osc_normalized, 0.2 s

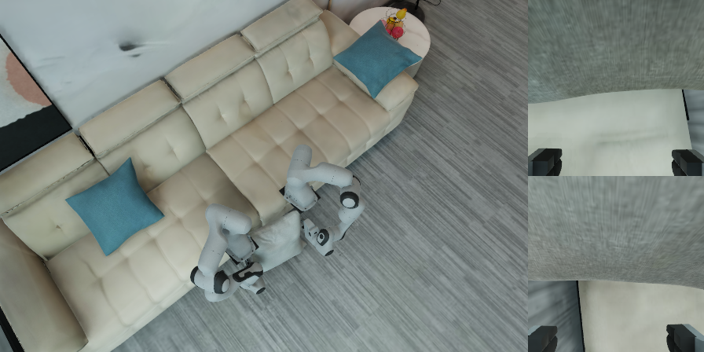R -149 -208 191, 95 -10 -29, 28 -6 96, 78. L -63 234 197, 93 -23 -29, -29 6 -96, 78. Camera -700 583 2792, 34 -28 -90, -64 -77 0

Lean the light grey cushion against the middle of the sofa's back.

[-0.011, -0.003, 0.005, -0.004, 0.009, -0.002, -1.00, -0.007, 0.004, 0.004, 0.005, 0.005, 0.001, -1.00]
